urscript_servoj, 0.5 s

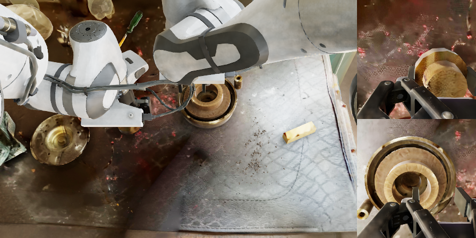R joints 12 31 24 -105 -15 133 42, 530 69 101, -1 2 -100, -1 100 2, 54. L joints 3 14 -9 -143 6 157 -13, 471 238 35, 1 0 -100, 0 100 0, 70. Camera 2 -1 852, 50 11 -86, 6 -99 -10
servoj([0.2172, 0.5342, 0.4243, -1.8353, -0.2554, 2.3200, 0.7313]) # right
rq_move(99) # right
servoj([0.0530, 0.2453, -0.1655, -2.4927, 0.1031, 2.7483, -0.2276]) # left
rq_move(54) # left

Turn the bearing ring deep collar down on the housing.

servoj([0.2331, 0.5362, 0.4106, -1.8145, -0.2745, 2.2952, 0.7531]) # right
servoj([0.0530, 0.2453, -0.1652, -2.4863, 0.1031, 2.7291, -0.2199]) # left
rq_move(171) # left
